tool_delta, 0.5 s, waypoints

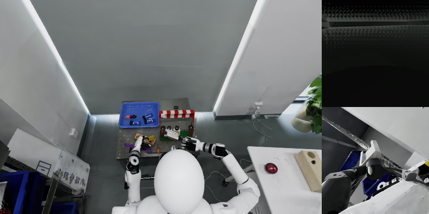R 110 913 483, -90 -40 14, -28 80 54, 28, tips -5 111 212, -5 156 204, -15 117 145, -33 120 143, -51 125 142. L -80 1067 544, 88 4 47, -47 -2 88, 4, tips 85 111 174, 85 148 178, 74 120 126, 90 121 117, 107 125 111. Camera 1117, 0 78 63, 100 0 0

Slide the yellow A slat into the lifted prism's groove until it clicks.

R500500500500500500472t500500500i500500500 L404486498485533557496
